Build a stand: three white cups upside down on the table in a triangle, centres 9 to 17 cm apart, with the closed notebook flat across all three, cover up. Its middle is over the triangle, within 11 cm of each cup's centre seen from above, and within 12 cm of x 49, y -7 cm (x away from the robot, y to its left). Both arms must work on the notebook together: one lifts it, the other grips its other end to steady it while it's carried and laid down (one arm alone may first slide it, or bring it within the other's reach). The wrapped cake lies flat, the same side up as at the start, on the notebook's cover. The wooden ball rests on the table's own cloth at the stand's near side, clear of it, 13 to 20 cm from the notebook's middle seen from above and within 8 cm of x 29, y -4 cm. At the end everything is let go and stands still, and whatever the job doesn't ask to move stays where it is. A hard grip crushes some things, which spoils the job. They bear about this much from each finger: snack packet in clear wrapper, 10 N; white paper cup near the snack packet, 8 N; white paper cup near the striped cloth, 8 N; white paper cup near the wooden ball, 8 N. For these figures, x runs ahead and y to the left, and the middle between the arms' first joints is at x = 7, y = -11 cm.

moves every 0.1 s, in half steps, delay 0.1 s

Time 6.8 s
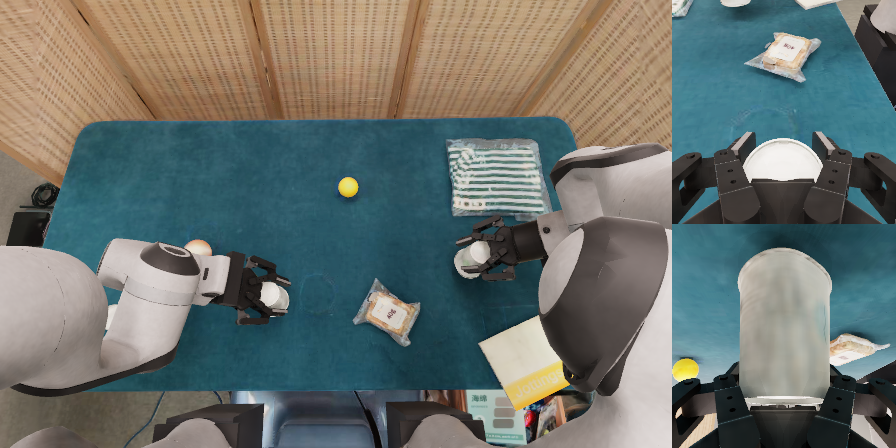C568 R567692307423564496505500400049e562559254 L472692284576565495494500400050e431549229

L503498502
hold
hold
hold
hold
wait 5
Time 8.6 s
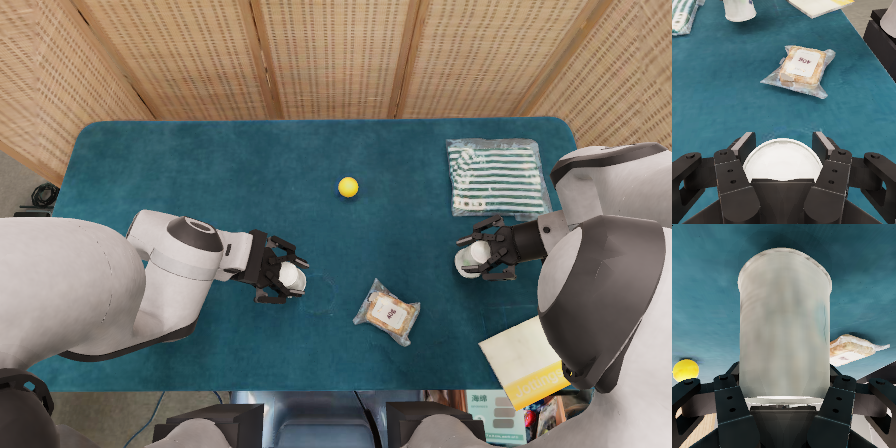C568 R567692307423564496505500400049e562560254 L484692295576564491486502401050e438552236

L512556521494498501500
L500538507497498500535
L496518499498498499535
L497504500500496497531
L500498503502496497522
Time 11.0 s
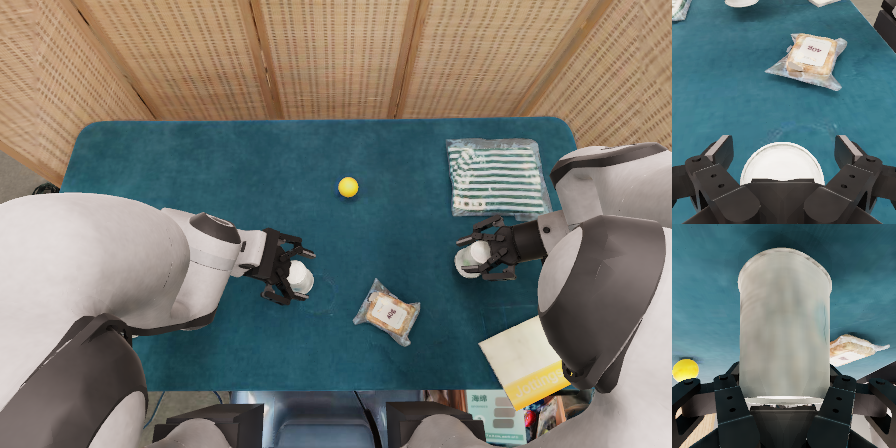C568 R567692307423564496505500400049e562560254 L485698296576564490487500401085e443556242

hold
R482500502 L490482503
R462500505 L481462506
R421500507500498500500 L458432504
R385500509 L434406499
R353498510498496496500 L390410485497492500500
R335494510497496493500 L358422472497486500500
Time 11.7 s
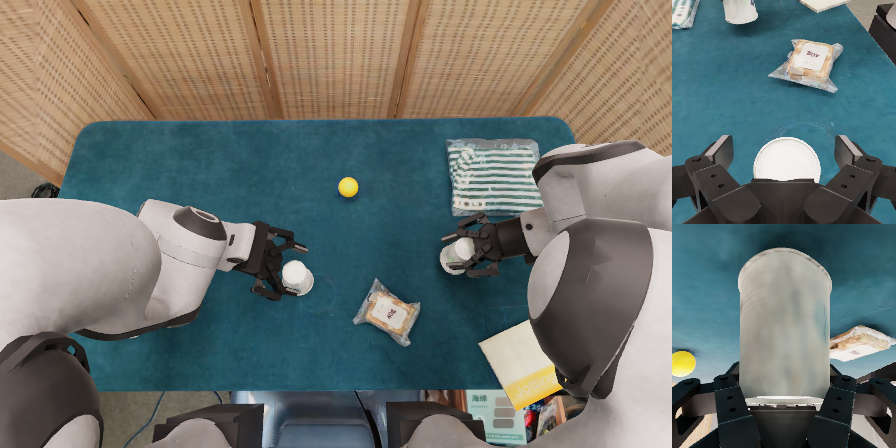C568 R556693309422562495507501400049e559559254 L479691298576565490486501401085e438553237

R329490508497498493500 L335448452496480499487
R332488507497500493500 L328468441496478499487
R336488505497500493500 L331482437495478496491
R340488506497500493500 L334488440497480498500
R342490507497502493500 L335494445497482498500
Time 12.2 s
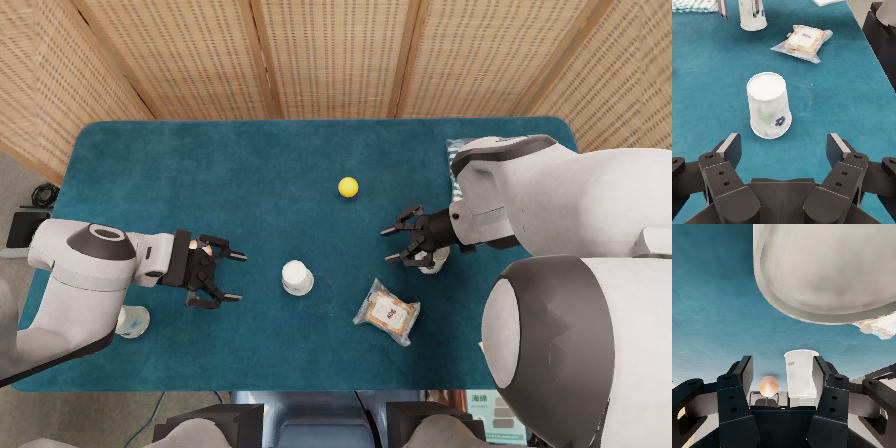C568 R523693313422562491512501401049e550557251 L447684291576565500500501400072e422548223

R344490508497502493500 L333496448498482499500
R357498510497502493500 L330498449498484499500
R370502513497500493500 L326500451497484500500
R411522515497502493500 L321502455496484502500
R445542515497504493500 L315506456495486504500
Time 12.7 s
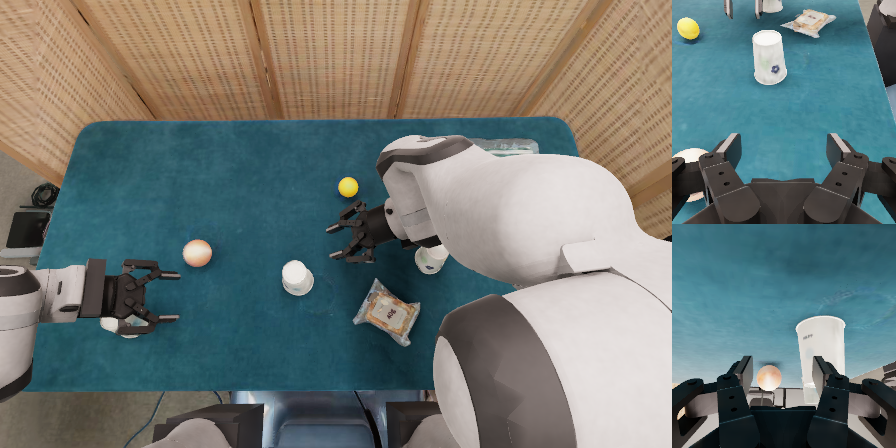C568 R493692314422562489515501401049e542558250 L417683281577563513515502401072e414548218

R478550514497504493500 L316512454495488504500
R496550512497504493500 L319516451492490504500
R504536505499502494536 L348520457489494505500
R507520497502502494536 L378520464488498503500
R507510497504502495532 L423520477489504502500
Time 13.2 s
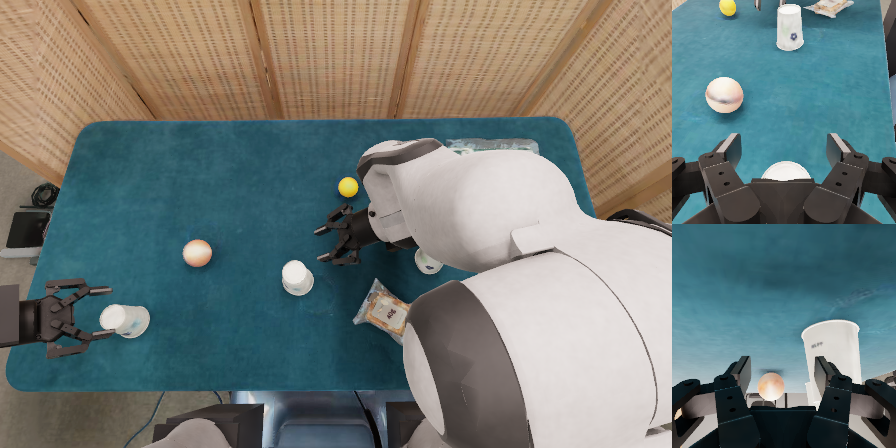C568 R488698314423563489513499401057e538561254 L387682274574563525529504404072e410550225

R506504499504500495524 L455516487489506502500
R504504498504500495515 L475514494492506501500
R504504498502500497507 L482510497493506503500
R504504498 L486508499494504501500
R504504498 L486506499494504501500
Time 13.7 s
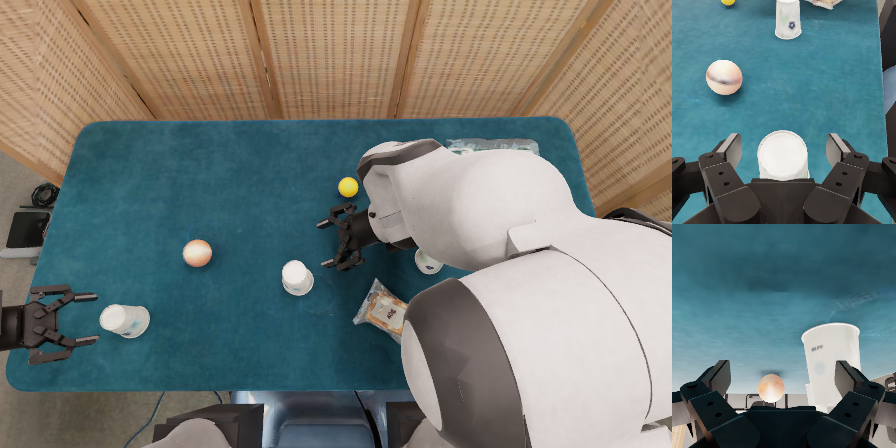C568 R488699314423563489513499401085e538561254 L381683272574563523528502404072e409552232

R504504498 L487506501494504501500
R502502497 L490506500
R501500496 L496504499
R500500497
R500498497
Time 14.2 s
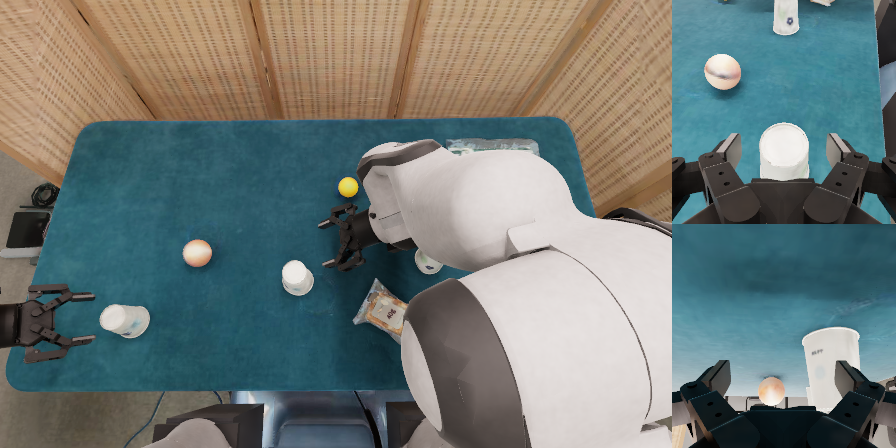C568 R489700314424564490513500401085e538561254 L379684272574564520527499404072e408554236

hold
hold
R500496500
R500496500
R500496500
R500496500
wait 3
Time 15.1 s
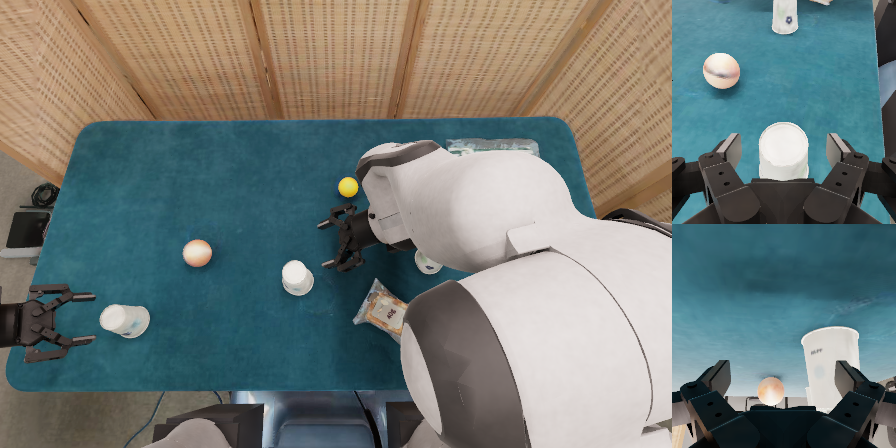C568 R489699314424564490513500401085e538561254 L379684272574564520526499404072e408554236

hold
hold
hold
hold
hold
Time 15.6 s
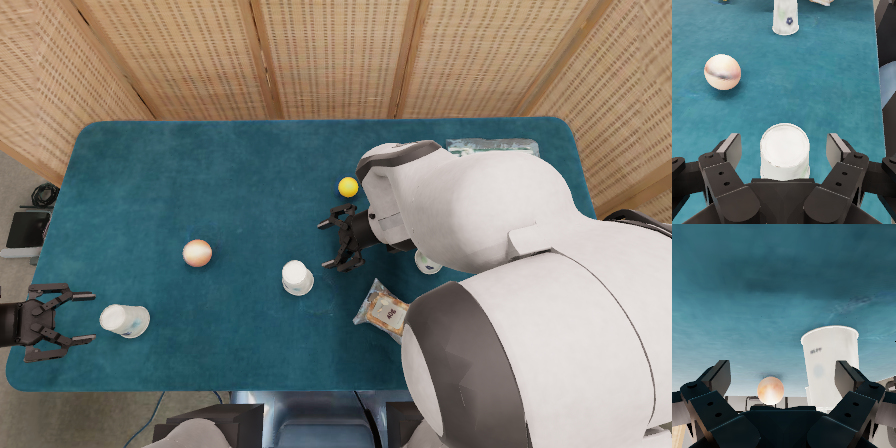C568 R489699314424564490513500401085e538561254 L379684272574564520527500404072e409554236

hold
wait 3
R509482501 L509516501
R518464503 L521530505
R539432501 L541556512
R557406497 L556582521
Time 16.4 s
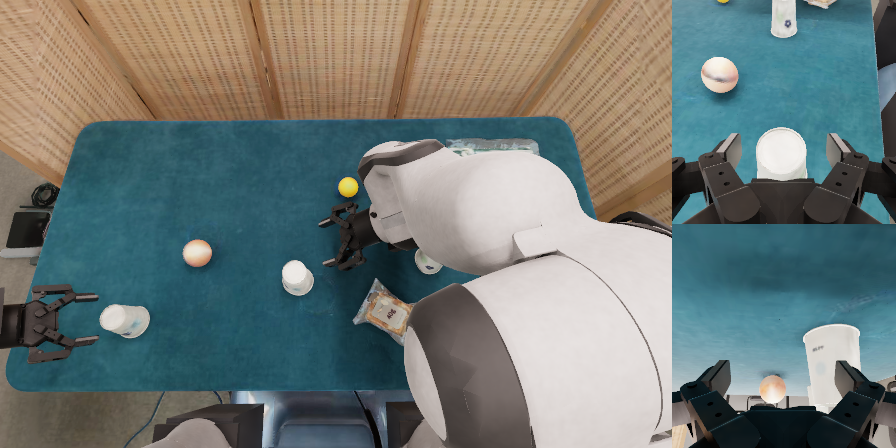C568 R491697315424564491513502401085e540559251 L382685272575563520526499403072e409554237

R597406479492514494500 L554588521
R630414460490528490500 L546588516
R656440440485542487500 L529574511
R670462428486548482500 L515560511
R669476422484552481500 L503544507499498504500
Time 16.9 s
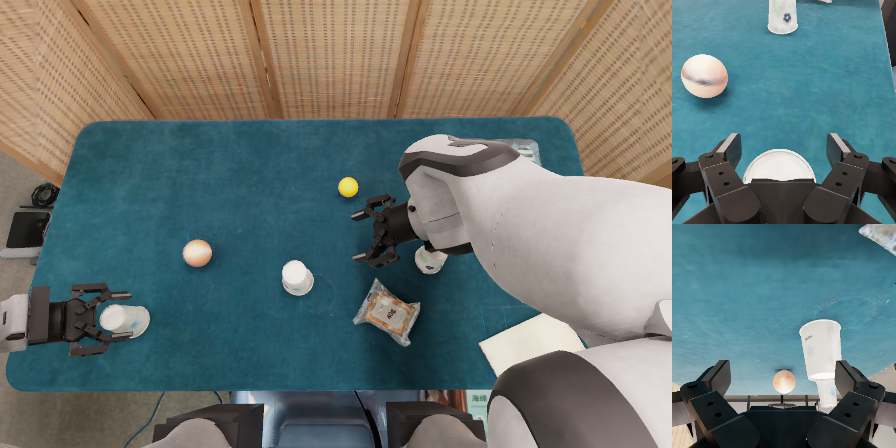C568 R514685312428569502495498400085e550551236 L392695274576562519526499403072e410557243

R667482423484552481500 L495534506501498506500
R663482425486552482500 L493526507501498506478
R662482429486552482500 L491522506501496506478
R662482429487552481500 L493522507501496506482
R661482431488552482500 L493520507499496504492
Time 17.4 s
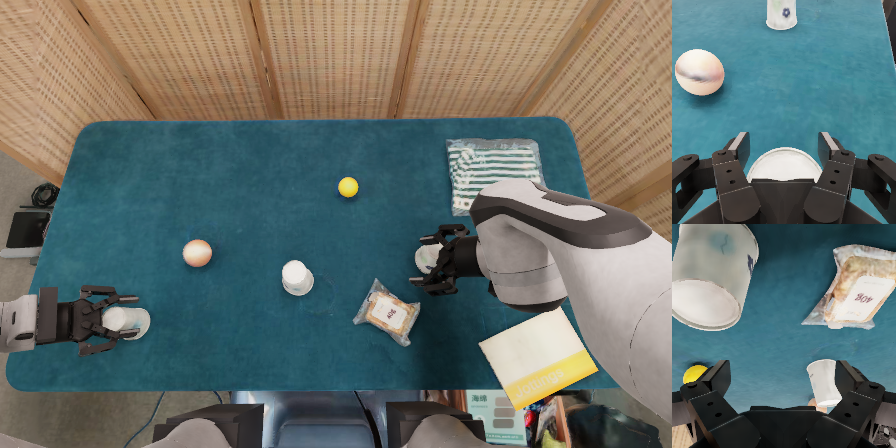C568 R546685299441579517462492408085e559547216 L392697275575563520526500403050e410558245

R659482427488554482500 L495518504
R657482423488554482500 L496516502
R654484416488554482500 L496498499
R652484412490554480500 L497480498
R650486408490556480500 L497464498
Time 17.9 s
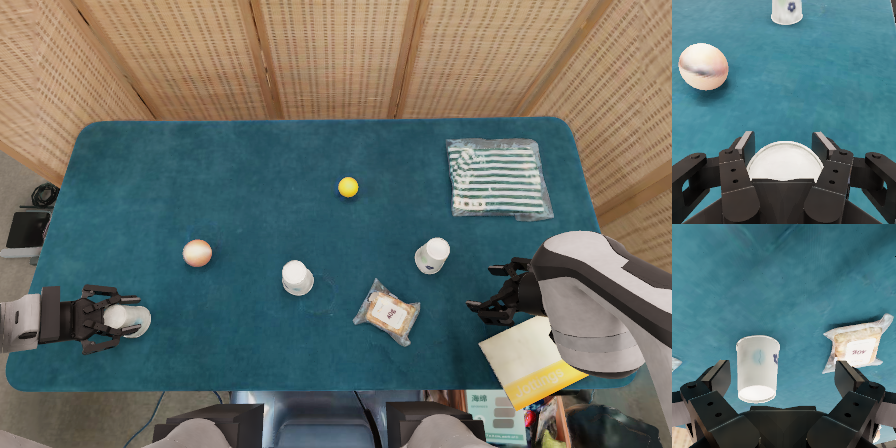C568 R574684287457586527436492424085e560547199 L392698276574564521527500404050e410558245

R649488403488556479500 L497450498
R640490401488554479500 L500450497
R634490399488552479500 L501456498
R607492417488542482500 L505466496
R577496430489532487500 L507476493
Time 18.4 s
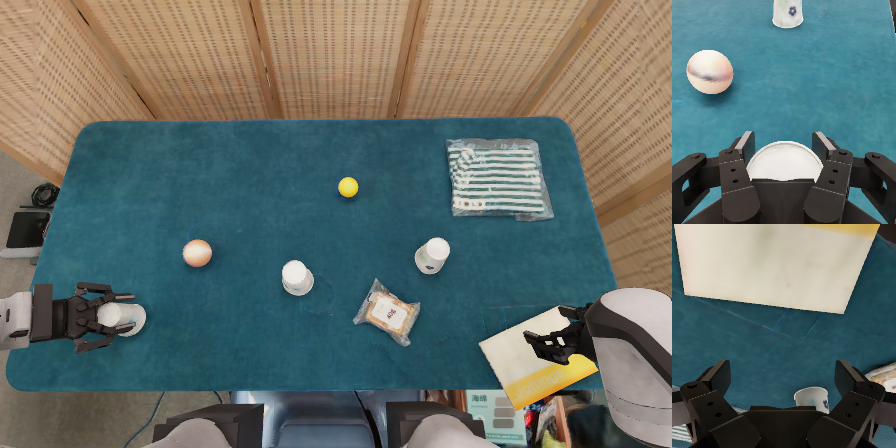C568 R604682268480592534412499452085e551549189 L391695276573564521527501404050e410556242

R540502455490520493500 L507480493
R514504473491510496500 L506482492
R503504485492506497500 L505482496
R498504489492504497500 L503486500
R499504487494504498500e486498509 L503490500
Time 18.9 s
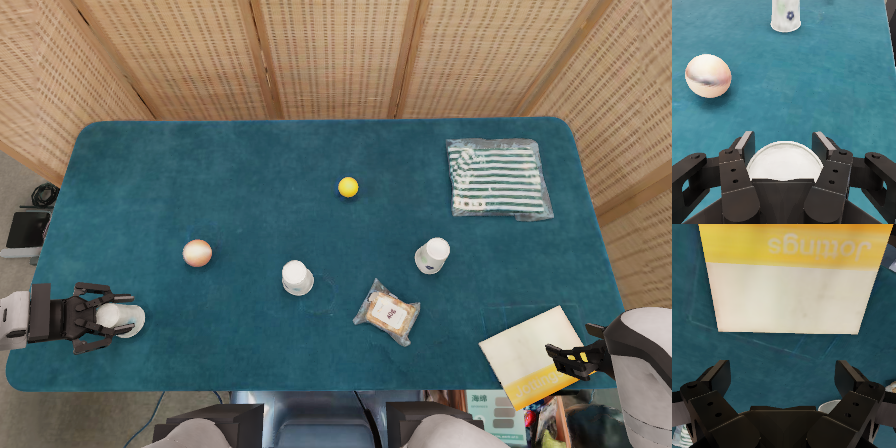C568 R609682264485593534409501459085e548549188 L392693275574564520527499404050e410555239

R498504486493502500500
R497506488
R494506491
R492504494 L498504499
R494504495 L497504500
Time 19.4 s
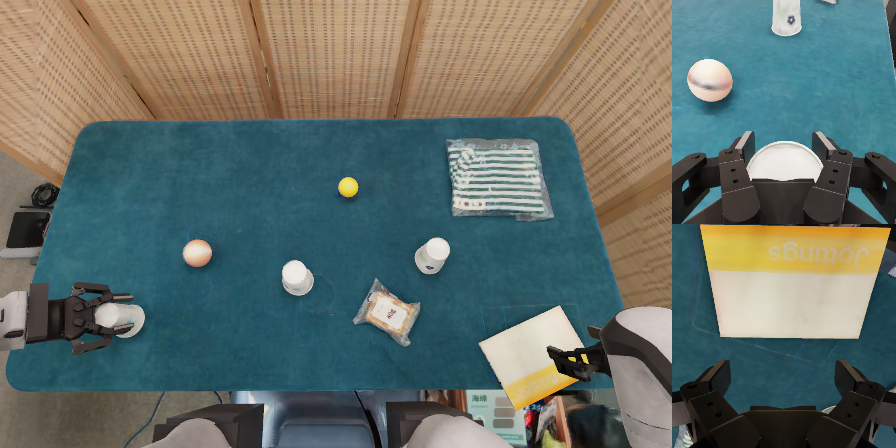C568 R609682262487594532408501460085e547549189 L392691275574564521527500404050e411554237

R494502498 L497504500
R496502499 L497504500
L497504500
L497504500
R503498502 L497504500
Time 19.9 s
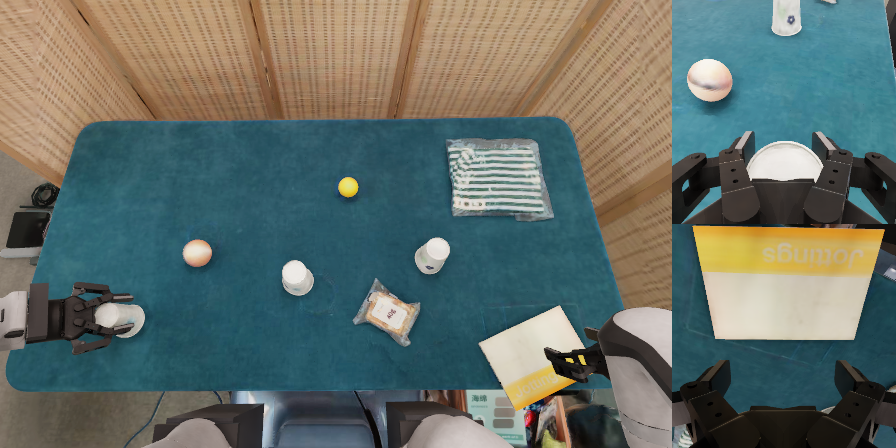C568 R608683262486594531409499460085e546549189 L392691275574564521527500404050e411554237

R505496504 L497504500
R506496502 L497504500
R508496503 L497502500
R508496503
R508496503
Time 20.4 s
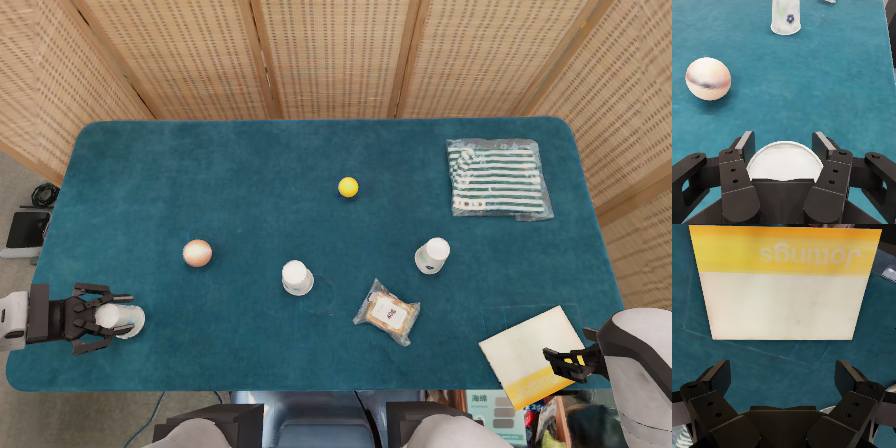C568 R608683262485594531409499459085e546549189 L392692275574564520527499404050e411554237

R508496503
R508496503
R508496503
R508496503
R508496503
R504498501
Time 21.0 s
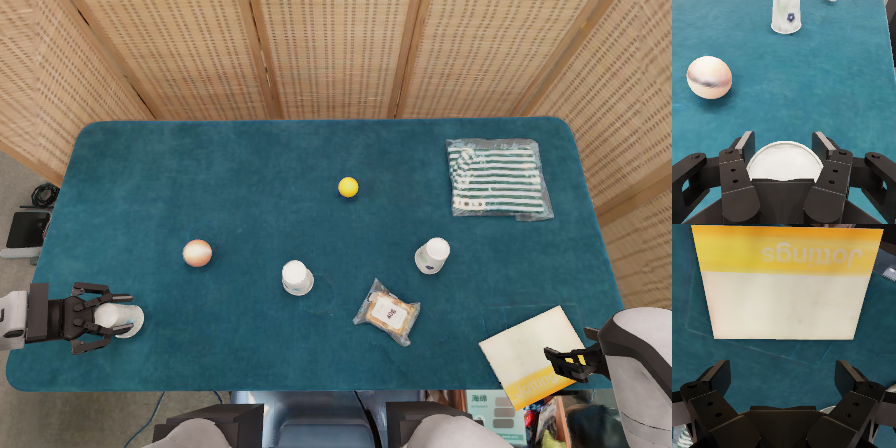C568 R608683262486594531409499460085e546549189 L391692275574565520527499404050e411554238

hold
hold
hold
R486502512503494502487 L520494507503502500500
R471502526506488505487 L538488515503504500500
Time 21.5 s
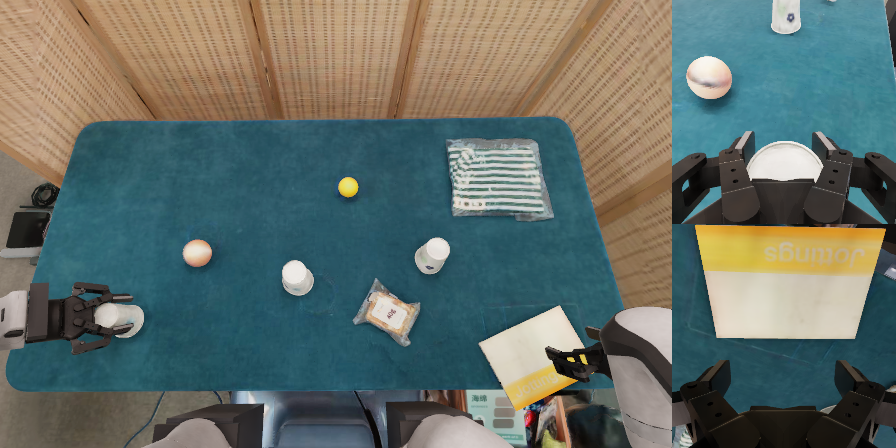C568 R609682262486594531409500460083e547549189 L392692275574565520527499404050e411554237

R439504557513474512490 L578474532503506500500
R410504583520464520500 L615462546502508501500
R388506604523454526500 L646452558500506500500
R380506616526448529500 L662444562502506501500
R379508620526446529500 L669444567503504500500
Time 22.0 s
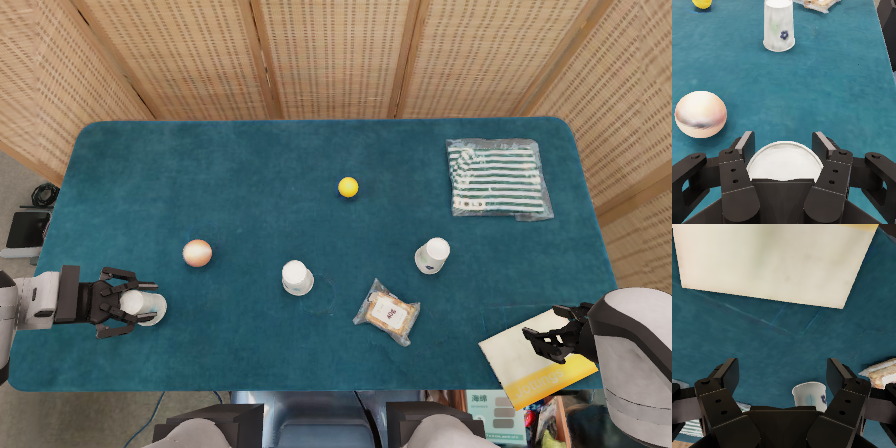C568 R593682276469588536420496441071e554548191 L410688283576564512517498401050e415551231

R382512622526446529500 L669450567503504500500
R386514620525444528500 L666460568503502500500
R391516621523444526500 L661470567502504501500
R399520617522448524500 L657482569499504502500
R404522616524450522500 L653490571499504502500
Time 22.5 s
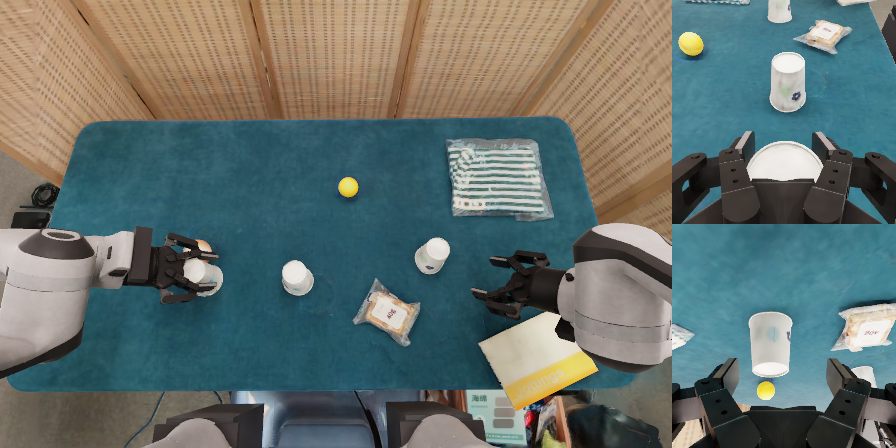C568 R568681297441573534446495416071e564547209 L442682297577563507509500400050e422548225

R427526595520460517500 L645500582499506502500
R447526577515468513500 L639512591498506503500
R472524549510480507500 L629532605496506505500
R489518532506490502500 L623548616496506505500
R496512519504496501500 L602568618496506505500
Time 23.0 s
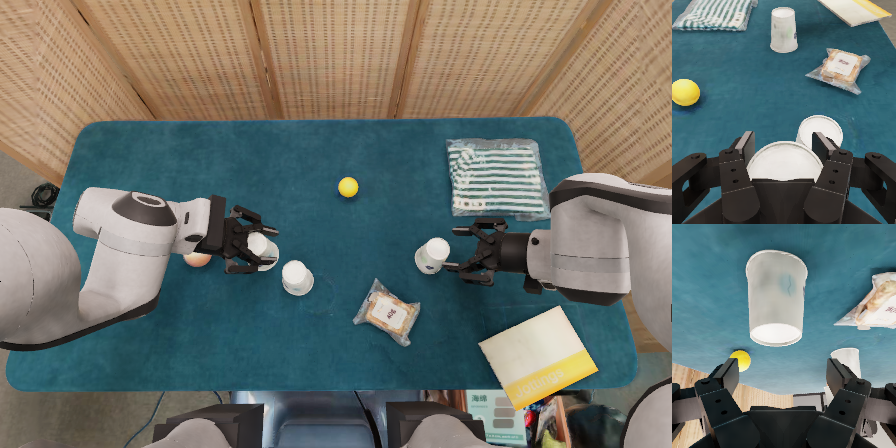C568 R557684309429565526464498407071e562549230 L471681312578563502501502400050e432552235

R498506513 L586582616496506505500
R495502511 L554588593495502504500
R496502509 L531586569
R497504508 L512568545
R496504505 L502548528
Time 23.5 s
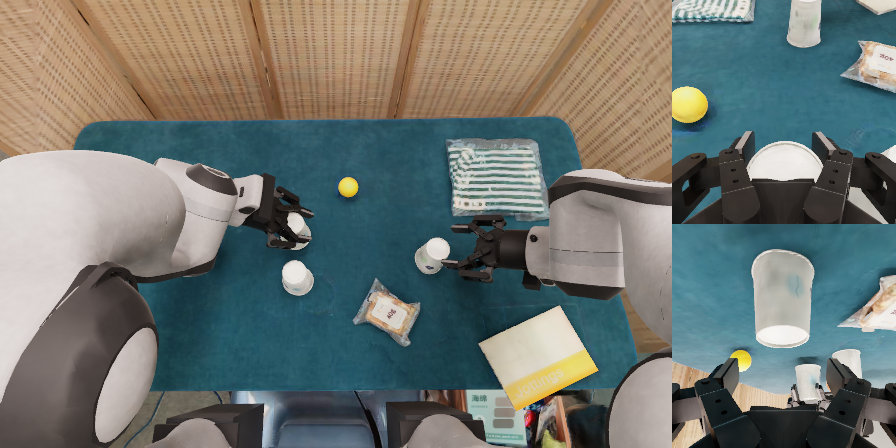C568 R557684310428564527465499406071e561549233 L483696325576565498497499400050e443561252

R498504503 L497522515501496498535
L495504504502496497535
L496494502502496497531
L495492504502496497522
L496492502501496496513
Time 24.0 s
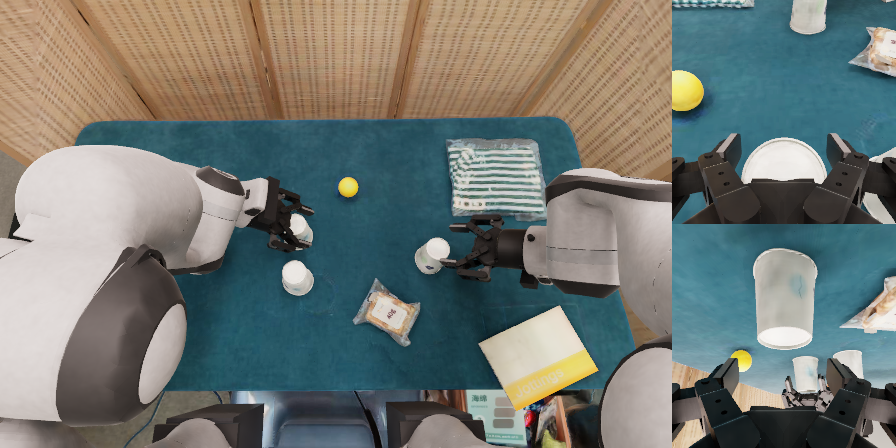C568 R557685311428564527465500406071e561550234 L483700325575566497497499400081e445564256

L495492504
L495492504
L495492504
L496492502
L496492499
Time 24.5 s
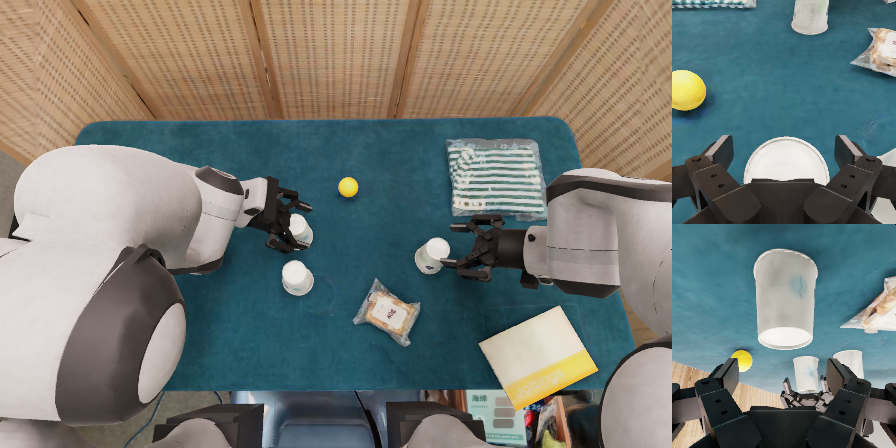C568 R557685311428564527465500406071e561550234 L483699326576565498498499400085e444564256

L500494497
L501494496
L502494497
L502494497
L501494498
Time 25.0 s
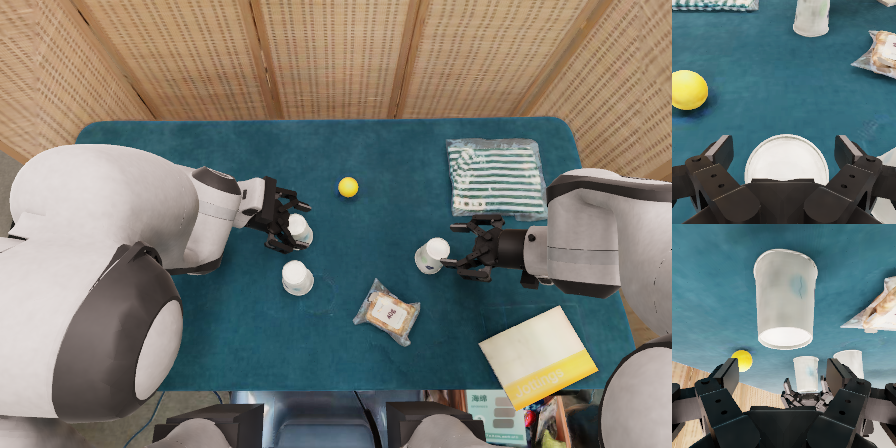C568 R557685311428564527465500406071e561550234 L483699326577564499499499400085e444564256

L498496499
L498496499
hold
hold
hold
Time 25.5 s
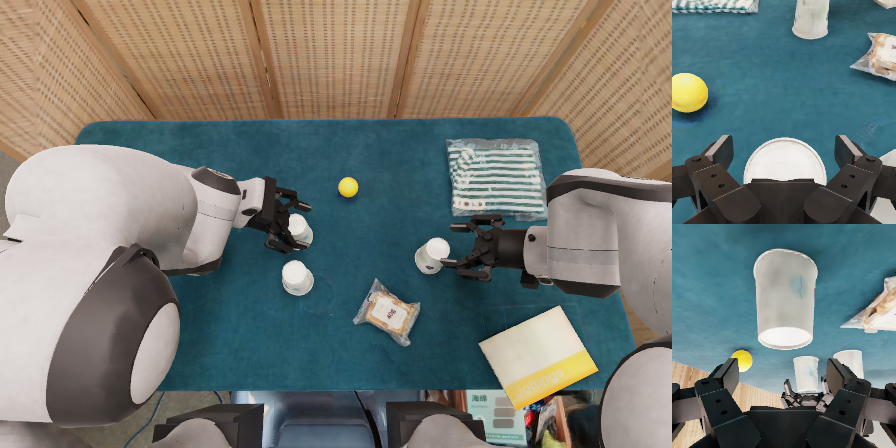C568 R557685311428564527465500406071e561550234 L483698326577564499499499400085e443563255

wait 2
R490512503 L490486500
R479526505 L483468500
R460554511 L467438498
R446582513 L450414494
R445590512 L420416484495494511500
R455590512495498496500 L395430474492488521500
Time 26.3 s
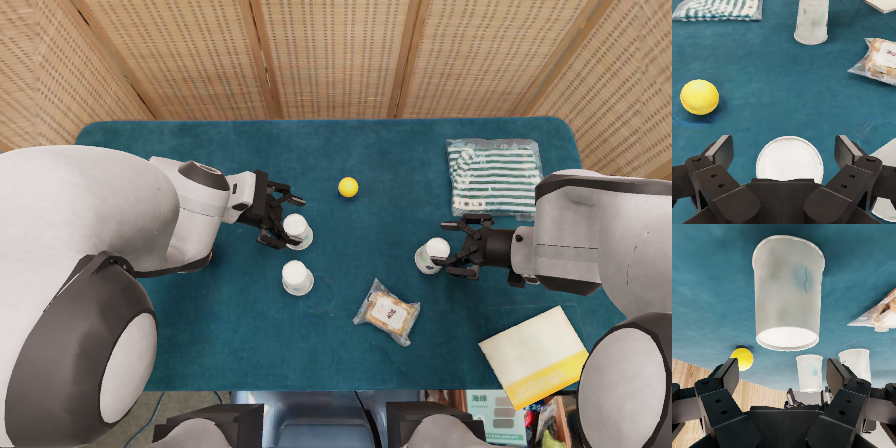C568 R550690313427562529464501407071e559552239 L477690327576565500499501400085e440559249

R472572512496498495500 L375458464485476541500
R484556516499500494500 L364480459481466558500
R495540514 L357496456479460566500
R499528512 L353502454481458570500
R501520508498500496478 L350508456484456570500
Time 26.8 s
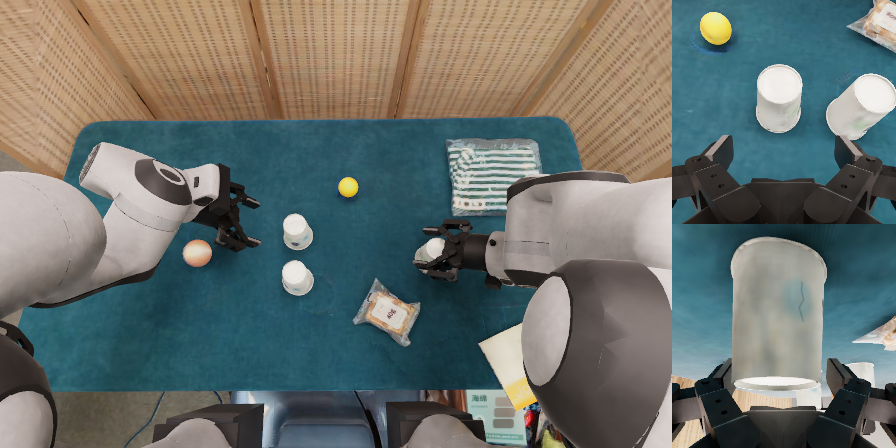C568 R545698314427563528464500407071e556555248 L450686321551586503518493402085e432551236

R503516507498500496478 L347508456484456570500
R501516506498500496481 L353508461486456567500
R502516504498500496490 L359506467489458563500
R502514501 L388504478494466550500
R503510500 L411502487496472539500
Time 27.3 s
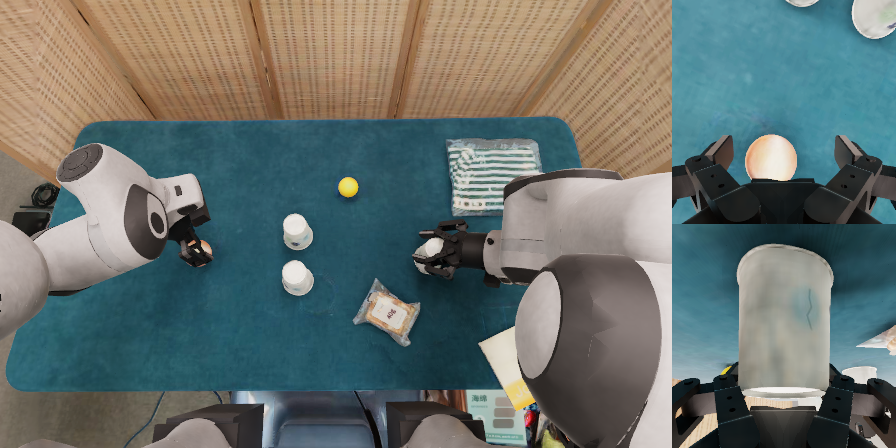C568 R545699315428564528464501407049e555556249 L422689312510599499544495410085e426548227

R502494497 L450500498501482523500
R501478496 L474498506504488515500
R501462496 L490498510504494508500
R501448496 L493496513505496506500
R501448496 L495496514506498505500
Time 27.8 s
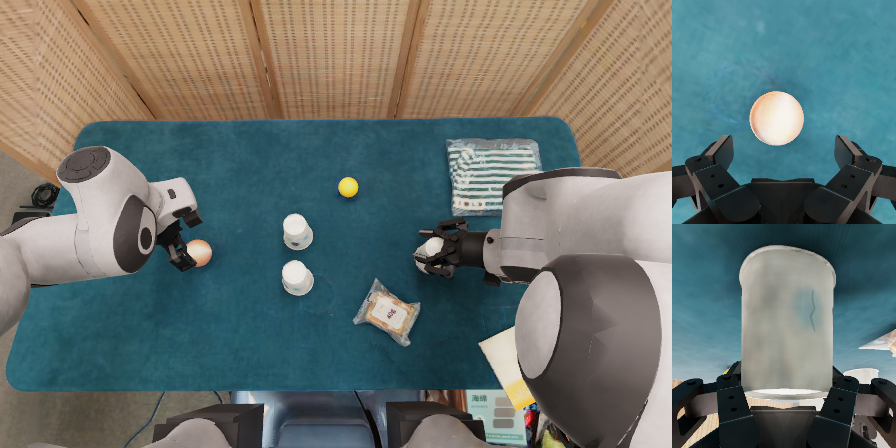C568 R546699316429564528464501407049e555556249 L416689310502600497550497414085e425548226

R499452492 L495496514506498505500
R498462489 L497496510505498504500
R497472483 L498498506
R497476480
R497478480
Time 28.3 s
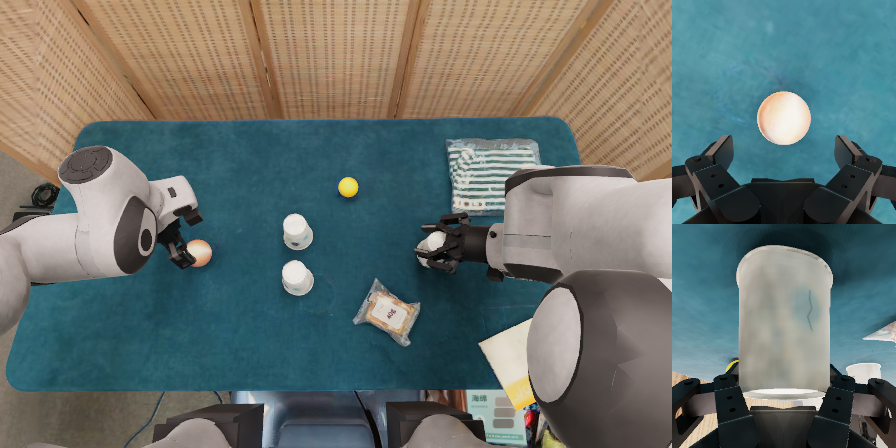C568 R546695317429565528465501406049e556554245 L415689311500600500551500414085e425548226

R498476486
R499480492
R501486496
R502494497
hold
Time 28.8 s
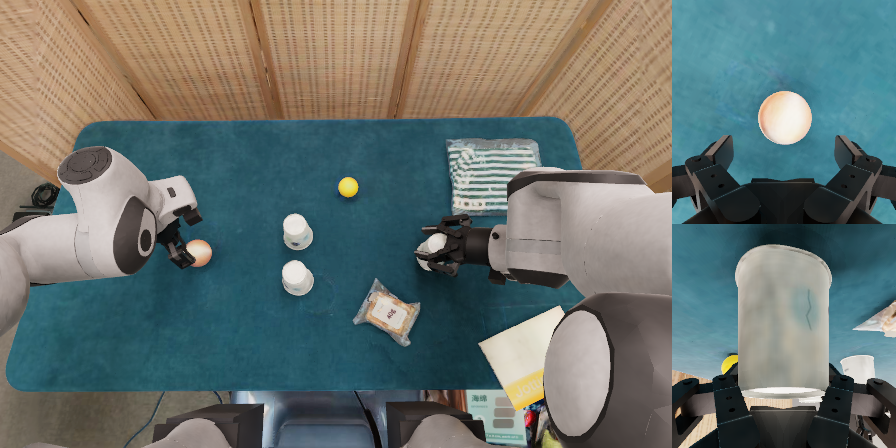C568 R545692315428564528464500407049e557553242 L415689311500600500551500414085e425548226

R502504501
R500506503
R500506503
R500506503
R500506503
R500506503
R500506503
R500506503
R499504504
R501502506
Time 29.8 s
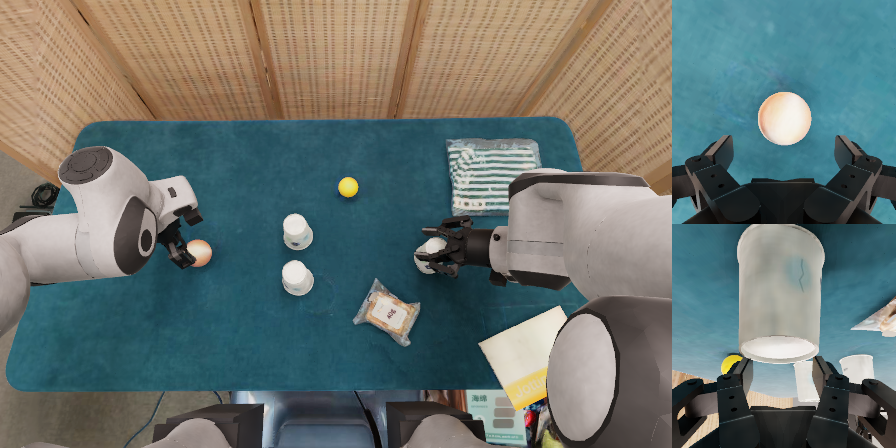C568 R546692314428564528464500407049e557552241 L415689311500600500551500414085e425548226

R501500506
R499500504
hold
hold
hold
